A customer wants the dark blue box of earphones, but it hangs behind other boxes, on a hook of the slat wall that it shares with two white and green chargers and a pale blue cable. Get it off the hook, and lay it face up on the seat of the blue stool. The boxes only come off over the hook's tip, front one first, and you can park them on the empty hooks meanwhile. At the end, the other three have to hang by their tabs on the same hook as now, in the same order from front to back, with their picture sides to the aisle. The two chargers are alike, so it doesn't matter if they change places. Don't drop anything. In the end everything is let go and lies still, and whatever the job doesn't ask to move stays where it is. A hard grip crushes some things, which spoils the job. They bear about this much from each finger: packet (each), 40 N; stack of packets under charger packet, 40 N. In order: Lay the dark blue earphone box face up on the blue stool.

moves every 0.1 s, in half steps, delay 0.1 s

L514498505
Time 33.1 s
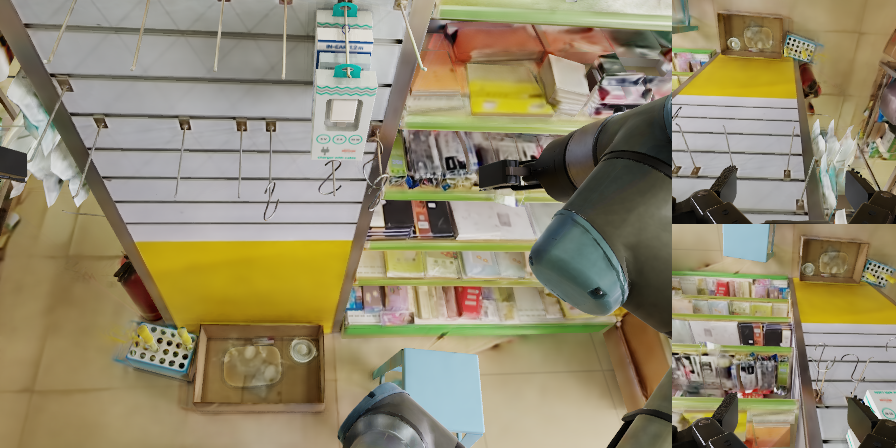C558 R575629350495588548400499493087 L408625340497588548400501493088

L525494510502500500500
L555486522506500500500
L574482531508500501500
L604474541510502501500
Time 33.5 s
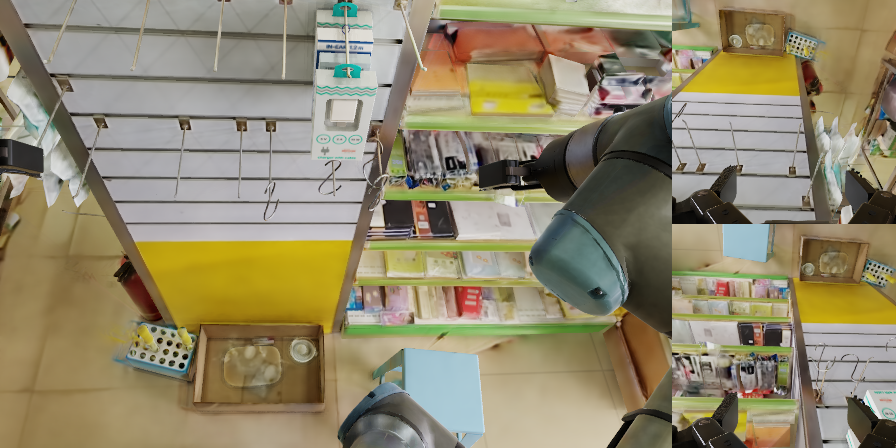C558 R575629350495588548400499493087 L414624342497587550400501493088

L615472546510502501500
L627470550510502501500
L627472550510500501500
L629472550510500503500
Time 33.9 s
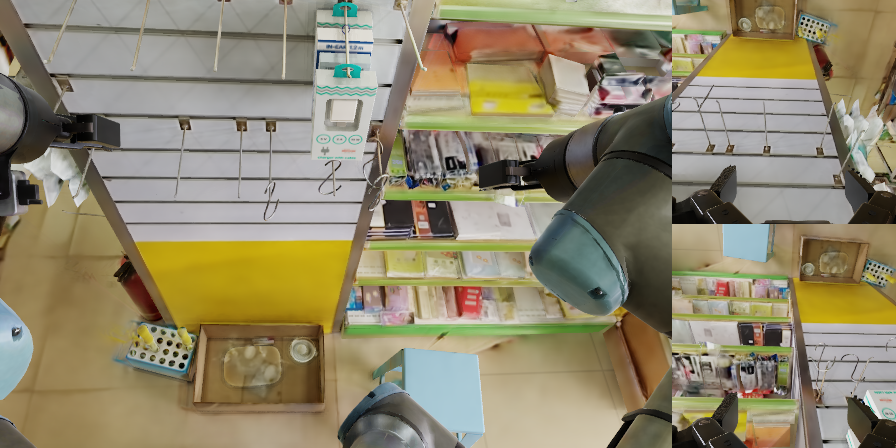C558 R575629350495588548400499493087 L435619351498583555400501494088

L627472550512500503500
L627470550512500501500
L627470550512500501500
L629468550512502501500
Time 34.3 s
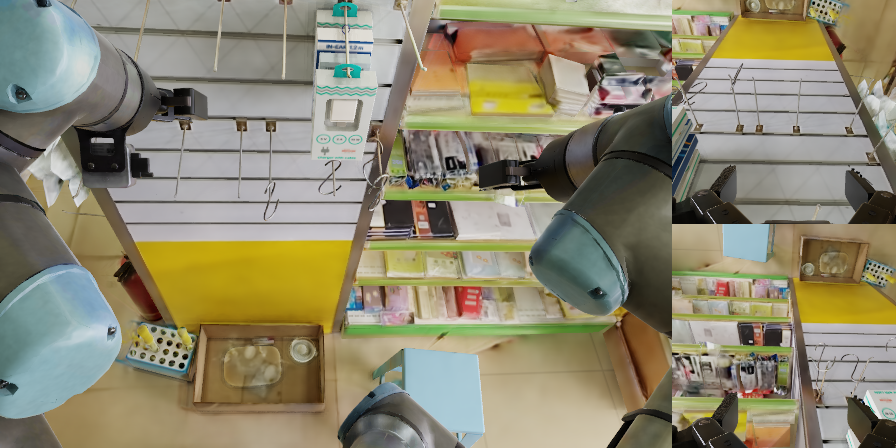C558 R575629350495588548400499493087 L458614360496579561400500494088

L629470550512502501500
L627470550510502501500
L627470550510500501500
L613472545510500501500
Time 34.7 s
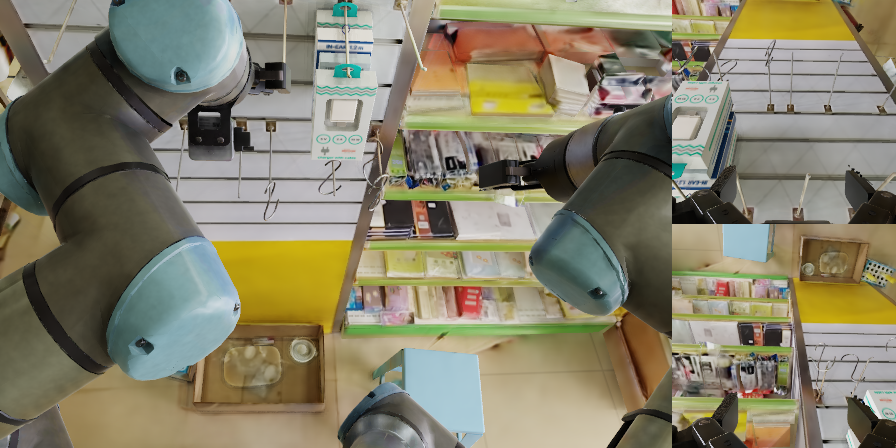C558 R575629350495588548400499493087 L481608369496575566400500495088

L598478538510500499500
L568484526506500500500
L549488519
L523494510
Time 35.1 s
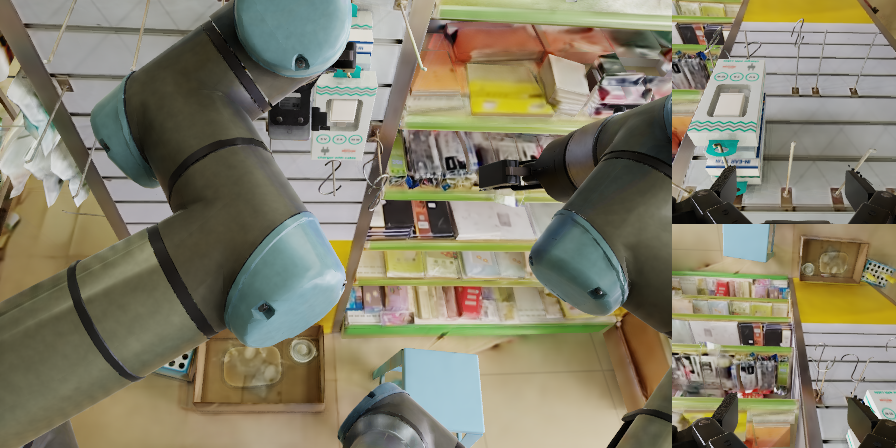C558 R575629350495588548400499493087 L497605375496571570400500495088

L510498505
hold
hold
L512504507502500500470
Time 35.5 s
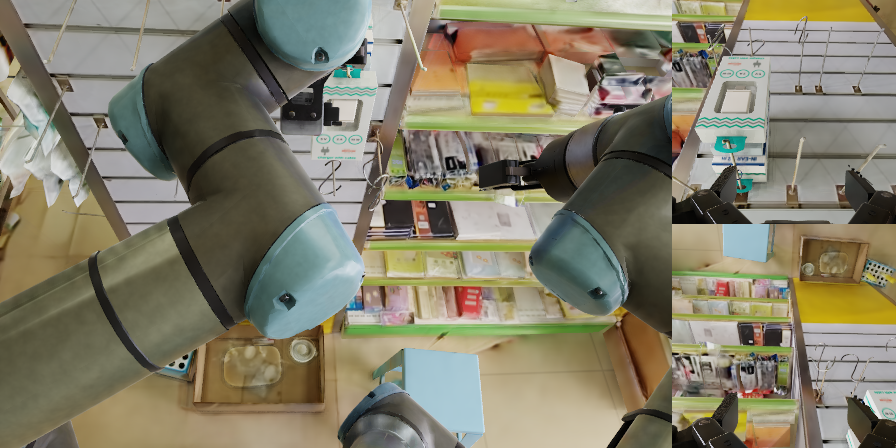C558 R575629350495588548400499493087 L499604376496571570400500495088

L523510516502500500470
L546520531502500498471
L561528544500500498486
L573534553
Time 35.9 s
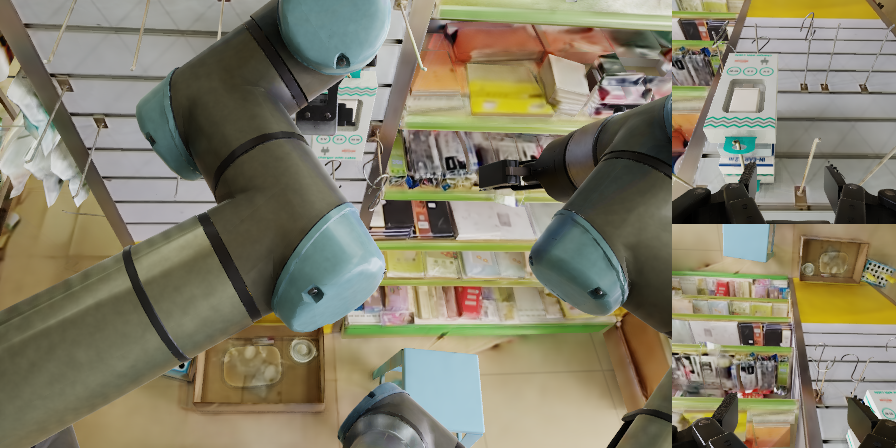C558 R575629350495588548400499493087 L505607379496571571400500495058

L573536555
L553536548
L533536540
L514536531
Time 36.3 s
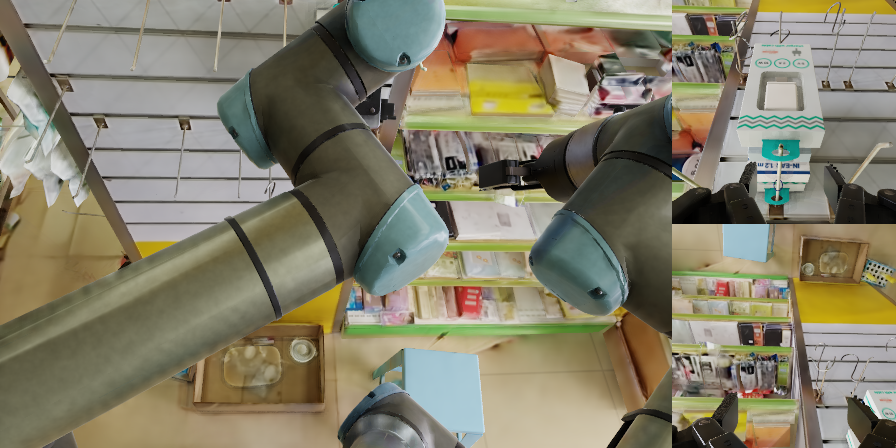C558 R575629350495588548400499493087 L516613388496571571400500495058

L508538529
L500536524
L499532522
L499520514
